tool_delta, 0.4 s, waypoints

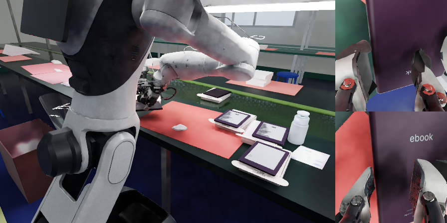R -110 384 938, -48 84 25, -16 -37 91, 40. L -127 387 1019, 8 93 -36, 24 -37 -90, 40. Camera 460, 0 40 92, 100 0 0

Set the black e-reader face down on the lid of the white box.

R500535491497499499497 L503491476498500501498
